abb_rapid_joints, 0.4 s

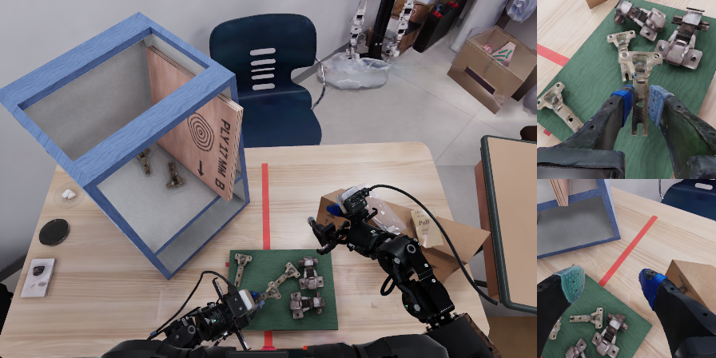R joints 0 48 -11 109 55 13 -34, 326 -113 237, 65 59 -47, 59 -79 -16, 50. L joints 8 -43 49 94 -8 -8 -7, 186 26 81, 46 -74 -49, -88 -47 -12, 13. Camera -2 1 925, 52 0 -85, -2 -100 -1
T_ROB_R: MoveAbsJ [-0.3,47.6,-11.0,109.3,55.5,13.4,-34.1], vmax, fine, tool0;
T_ROB_R: g_MoveTo 49.5;
T_ROB_L: MoveAbsJ [7.7,-42.8,49.3,93.9,-8.2,-8.3,-7.0], vmax, fine, tool0;
T_ROB_L: g_MoveTo 13.0;

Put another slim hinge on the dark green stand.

T_ROB_R: g_MoveTo 50.4;
T_ROB_L: MoveAbsJ [0.4,-38.4,55.7,79.8,-0.1,-16.6,-17.1], vmax, fine, tool0;
T_ROB_L: g_MoveTo 0.0;
